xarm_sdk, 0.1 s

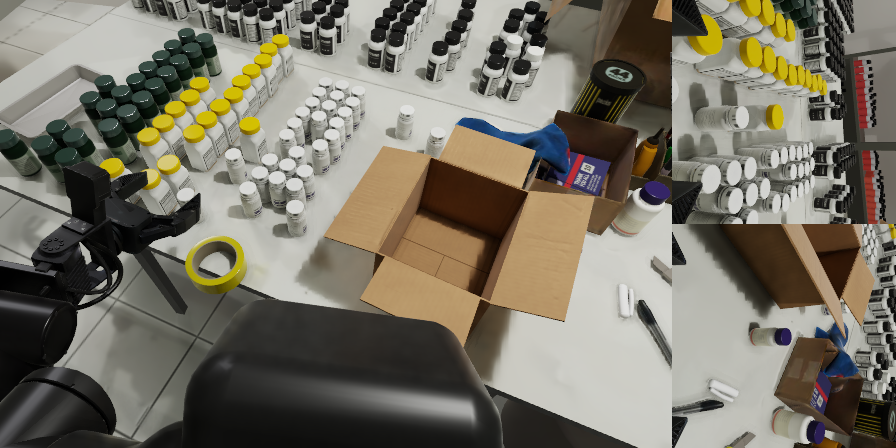R 267 -443 188, 77 31 -56, 37 -93 0, 103. L 460 360 146, 93 -15 -33, -19 -98 -9, 103. Camera 25 -19 726, 57 12 -81, 20 -98 0
right.set_servo_cartesian([266.7, -443.4, 188.2, -179.9, -55.8, 21.7])
right.set_gripper_position(850)
left.set_servo_cartesian([460.0, 359.8, 146.1, -164.3, -70.2, -26.0])
left.set_gripper_position(850)

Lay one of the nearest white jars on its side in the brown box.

left.set_servo_cartesian([447.0, 370.0, 130.6, -167.3, -67.4, -20.6])
